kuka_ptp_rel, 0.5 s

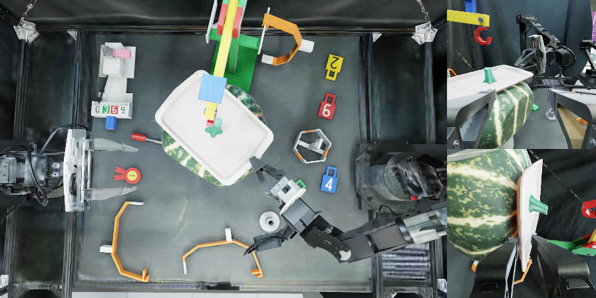R joints 27 -8 35 -85 65 25, 23 -66 263, 66 70 -27, 20 19 96, 13. L joints 3 -55 69 3 -15 -3, 10 172 296, 2 -100 1, -100 -2 2, 63. Camera 0 -2 853, 9 0 -100, 1 -100 0

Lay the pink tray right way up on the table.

R: PTP_REL {A1 0.12, A2 -1.80, A3 -2.01, A4 1.84, A5 0.57, A6 -4.15}
R: GRIP(0.0)
